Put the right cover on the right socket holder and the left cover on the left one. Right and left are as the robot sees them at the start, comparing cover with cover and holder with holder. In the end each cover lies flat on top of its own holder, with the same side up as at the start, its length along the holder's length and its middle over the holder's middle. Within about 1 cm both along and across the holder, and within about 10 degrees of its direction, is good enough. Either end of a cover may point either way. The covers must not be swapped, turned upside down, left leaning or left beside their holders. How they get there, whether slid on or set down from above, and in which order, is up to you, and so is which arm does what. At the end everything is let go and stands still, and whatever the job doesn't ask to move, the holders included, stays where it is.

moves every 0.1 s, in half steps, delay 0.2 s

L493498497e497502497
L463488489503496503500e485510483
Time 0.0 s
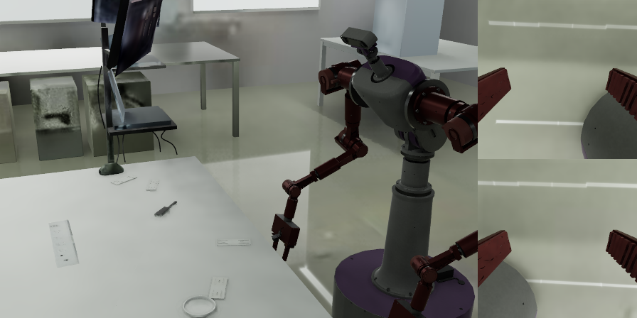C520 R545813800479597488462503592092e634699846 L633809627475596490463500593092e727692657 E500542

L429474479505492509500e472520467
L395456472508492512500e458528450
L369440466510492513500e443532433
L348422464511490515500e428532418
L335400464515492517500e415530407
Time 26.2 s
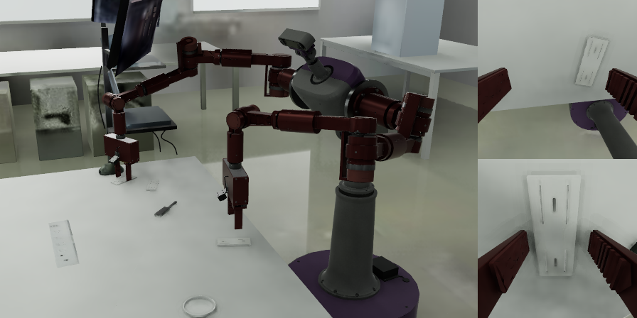C520 R384705766500600500423500564057e449601822 L497679618499600499479500598092e576598573 E500542

R500504500
hold
hold
hold
hold
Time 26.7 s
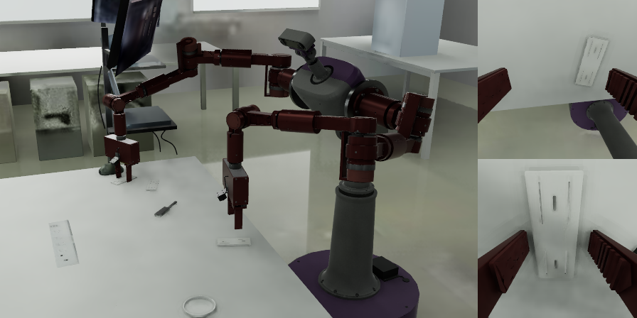C520 R384706766500600500423500564057e449601822 L497679618499600499479500598092e576598573 E500542

hold
R500504496
R502508492
R501504494
R501502498500500500471
R500502500498500499471
R500500500500500500489
R500500500500500500490
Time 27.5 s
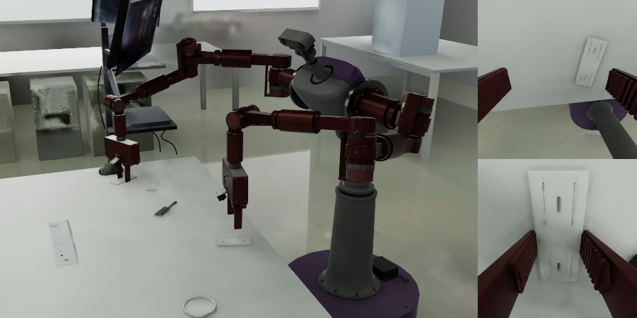C520 R385707766500600499423501564038e449601822 L496679618499600499479500598092e575598573 E500542

R500500500500500500490
R500500500500500500490
R500488500
R500476500
R500472500
R498470499
R498482499
R500496500
hold
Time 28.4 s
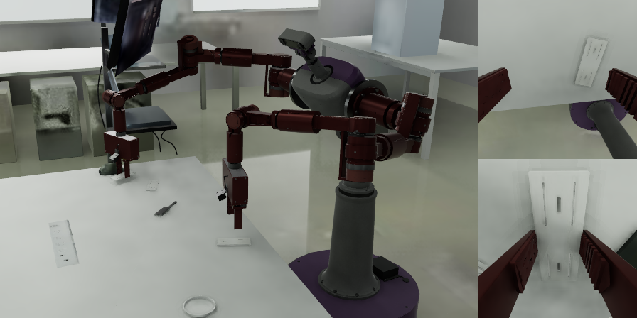C520 R384702766500600500423500564038e450599823 L496679618499600499479500598092e575598573 E500542

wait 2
R506498492500490500490e501498503
R524498476500468500490e501498503
R543498462500444500490e501496503
R555494452500428500490e501496503
R555492452500424500490e501496503
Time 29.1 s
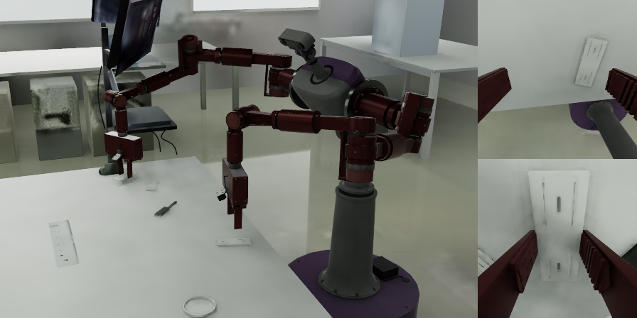C520 R388702763501600500413501550038e450599823 L496679618499600499479500598092e575598573 E500542

R547492459500436500490e502496501
R531494476500460500490e501496503
R512496490500484500490e501498503
hold
hold
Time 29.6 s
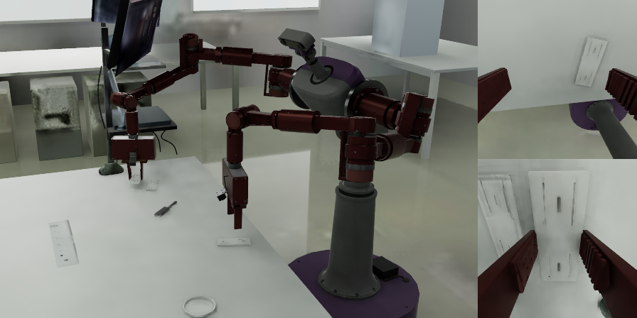C520 R399700753500600500400500499038e450598824 L496679618499600499479500598092e575598573 E500542

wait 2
R512502499
R522504501
R524504501
R524504501
R527504501
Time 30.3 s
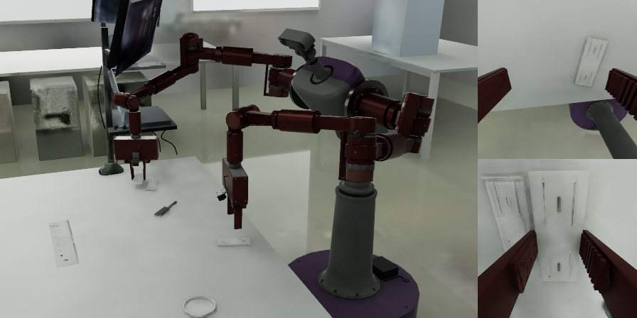C520 R402700753501600500400501498038e450598825 L496679618499600499479500598092e575598573 E500542

R527504501
R526506502
R526506502
R524504501
R522504501
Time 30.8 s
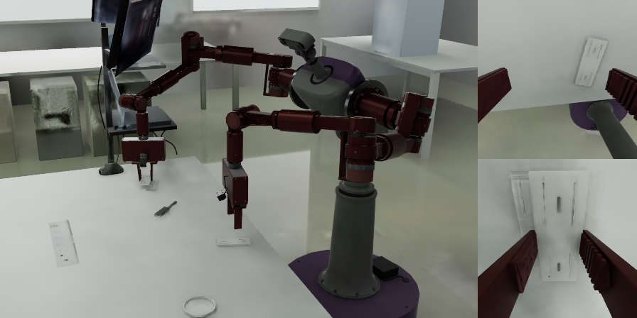C520 R410702753501600500400501498038e451597828 L496679618499600499479500598092e575598573 E500542

R513504500
R511510501
R512514499
R509512500
R504512500
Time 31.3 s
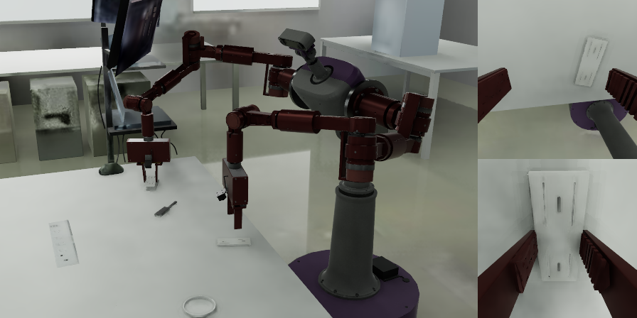C520 R414703753500600500400500498038e451596830 L496679618499600499479500598092e575598573 E500542

R502514501
R502512501
R500504500500500500518
R500500500500500500518
R500500500500500500507
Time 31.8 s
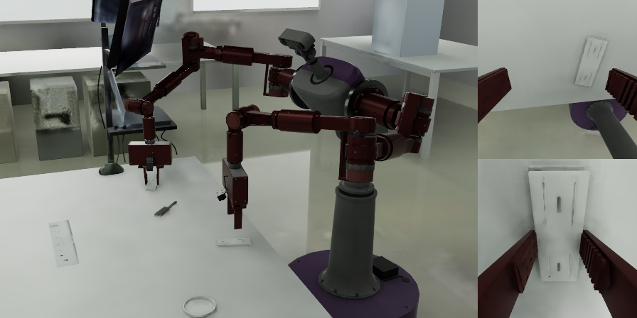C520 R415706753500600500400500498049e451597830 L496679618499600499479500598092e575598573 E500542

hold
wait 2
R501488498
R501476498
R498472499499500502537
R498472499499500502537
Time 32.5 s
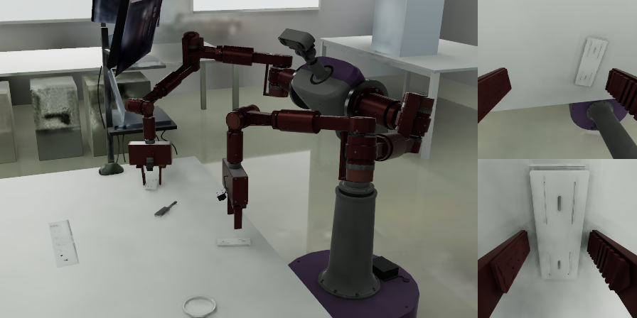C520 R415705754500600500400500498055e451597830 L496679618499600499479500598092e575598573 E500542

R500484500500500500516
R500494500
hold
hold
hold
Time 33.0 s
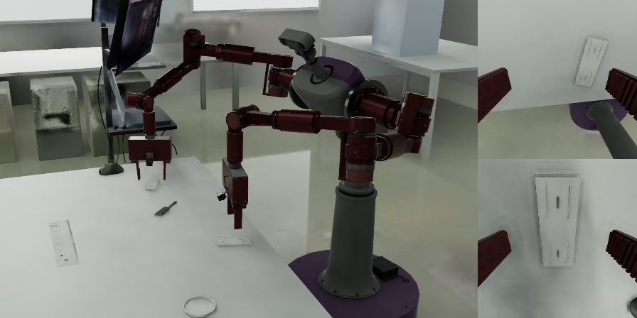C520 R414701754500600500400500498093e452595833 L496679618499600499479500598092e575598573 E500542

R514490503499498497500e501504512
R545462508498492495500e507508538
R569430519498486495500e513512561
R567408531500484500500e520514574
R550408538500486504500e520512569
R527436530499490506500e516508547
R509474514e508502520
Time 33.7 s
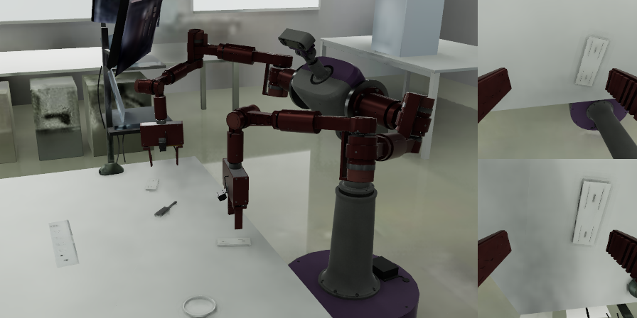C520 R428685758502600500401502487093e454597842 L497679618499600499479500598092e576598573 E500542

R501496503
hold
hold
hold
hold
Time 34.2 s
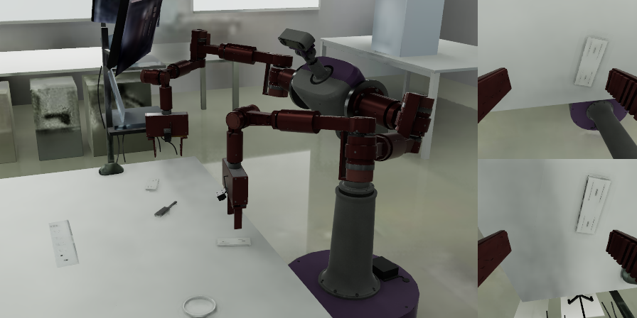C520 R431679761500600499401500485093e456597848 L496679618499600499479500598092e575598573 E500542

hold
hold
hold
hold
hold
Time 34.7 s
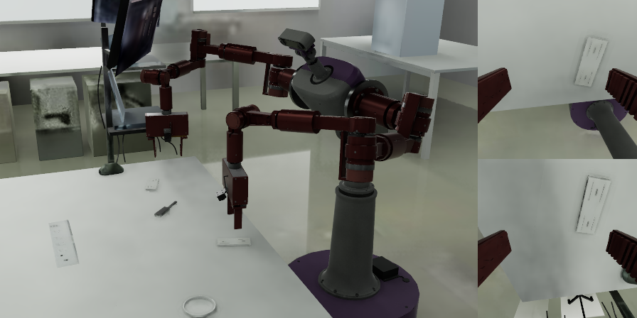C520 R431679761500600499401500485093e456597848 L496679618499600499479500598092e575598573 E500542

hold
hold
hold
hold
hold
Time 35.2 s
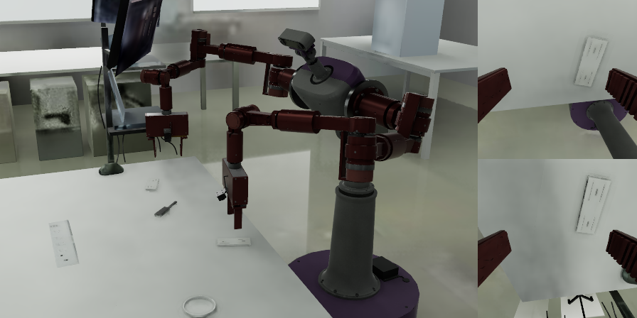C520 R431679761500600499401500485093e456597848 L496679618499600499479500598092e575598573 E500542

done
